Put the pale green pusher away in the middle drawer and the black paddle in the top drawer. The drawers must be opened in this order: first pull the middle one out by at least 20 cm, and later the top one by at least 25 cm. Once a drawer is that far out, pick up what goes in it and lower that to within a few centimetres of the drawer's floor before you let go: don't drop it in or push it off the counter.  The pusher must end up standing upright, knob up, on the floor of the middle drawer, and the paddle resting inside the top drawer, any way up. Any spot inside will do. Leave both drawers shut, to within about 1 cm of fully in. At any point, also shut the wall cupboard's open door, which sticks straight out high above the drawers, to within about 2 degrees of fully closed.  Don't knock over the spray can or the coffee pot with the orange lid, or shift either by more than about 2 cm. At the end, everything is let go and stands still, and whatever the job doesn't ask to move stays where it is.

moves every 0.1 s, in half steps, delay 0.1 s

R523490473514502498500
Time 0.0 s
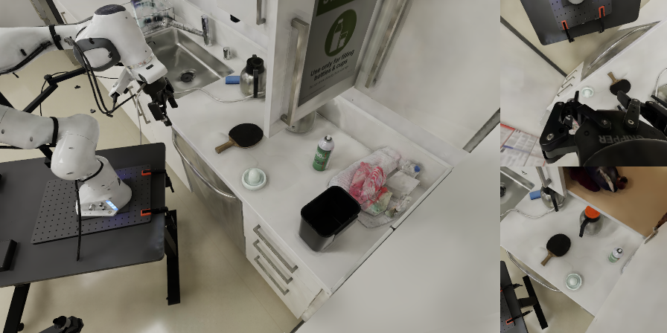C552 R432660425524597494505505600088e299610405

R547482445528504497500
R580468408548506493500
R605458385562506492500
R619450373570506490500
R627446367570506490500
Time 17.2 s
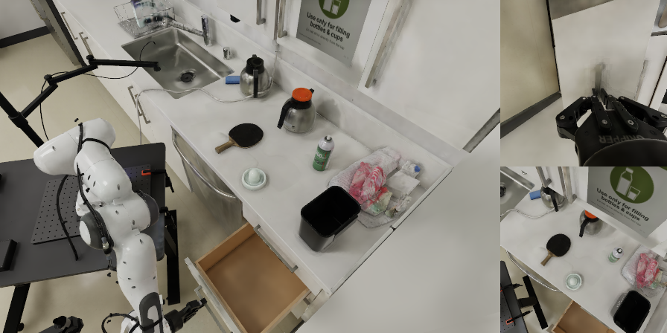C552 R449813315570544556534410527017e401684345

R502502496
R504502498
R504502498
R504502498
R504502498
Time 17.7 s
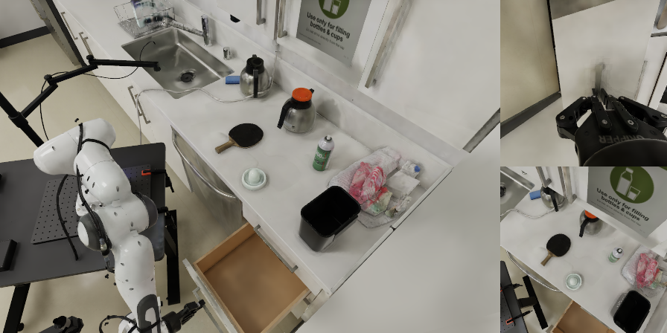C552 R448813314570543557533410527017e400685344

R504502498
R504502498
R504502498
R482478482498502502540
R463452467496502506540
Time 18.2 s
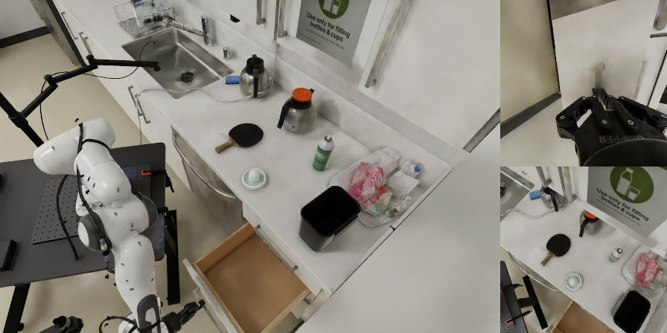C552 R448813314570543557533410527017e401684344

R453400467486502518540
R453350477477502529540
R472312515471502541540
R491294552465502547540e575212636
R513304606469502547536e558214670
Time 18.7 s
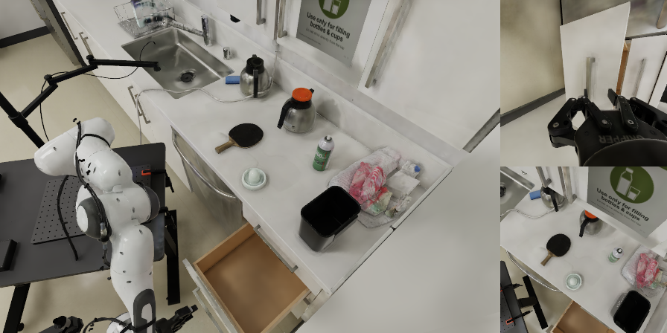C552 R442797304562559552545419538057e406669349

R520320649473502543527
R518342677481500540518
R511358684483500536509
R507368682485500534500
R508370676487500532500
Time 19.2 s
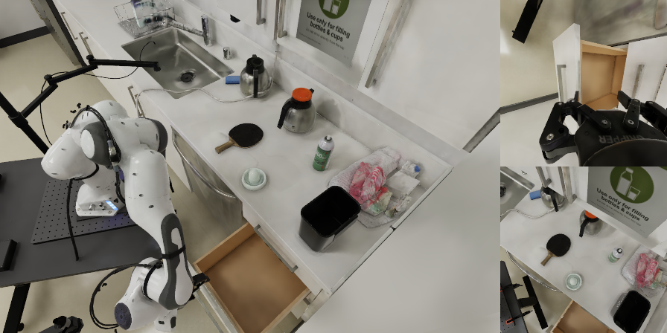C552 R453768322541582540563443553089e414631380

R508372672487500532500
R510372668487498530500
R512376664489498530500e348372574
R514380662489498530500e343390544
R526390657493498528500
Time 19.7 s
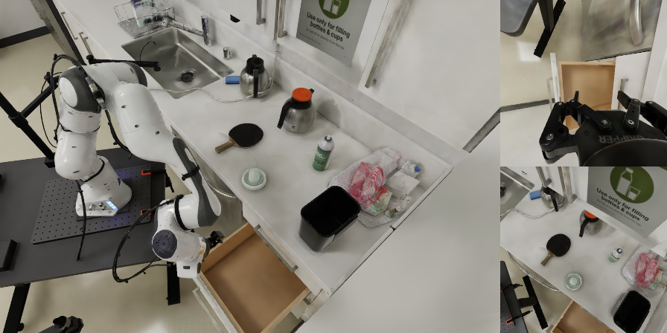C552 R463745348519594529573466560089e401609405

R538398651497498528500
R554414643499498530500
R567424634501498534500
R577432622503496536500
R585438612501496540500
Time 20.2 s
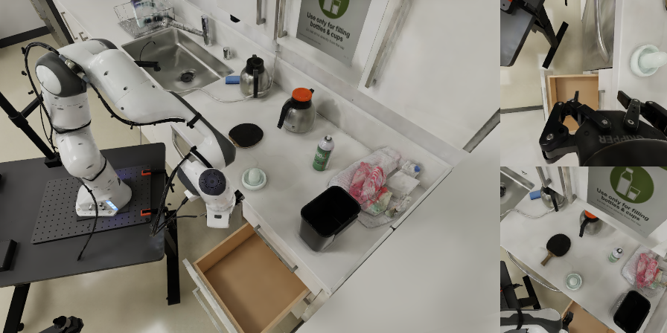C552 R478725375502596527577481561089e390601412

R585454614497496540500
R585468618495494538500
R571492632495494530500e573560542
R558508642495496522500e555550537
R539516627498498516500
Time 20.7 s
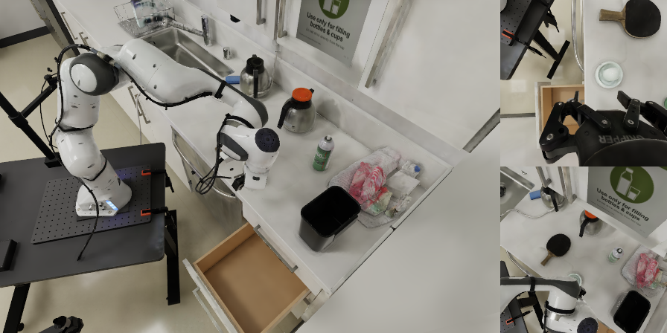C552 R496714401484595527578495562089e400609422

R523514611500498510500
R506508566502498508500
R495504534504500506500
R488502514504500504500
R484500506506500504500
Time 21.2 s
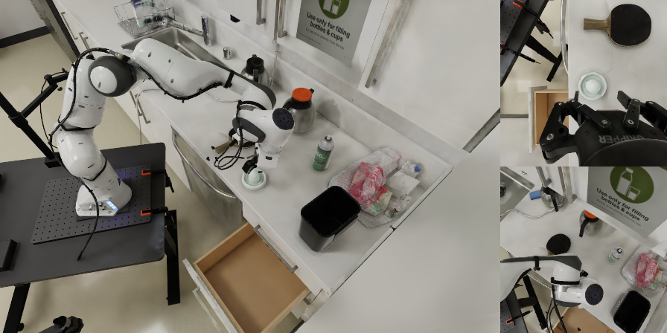C552 R502716417480595524578501563089e404614427

R484500506506500504500
R482500506506500504500
R486500504
R490500504
R492500506
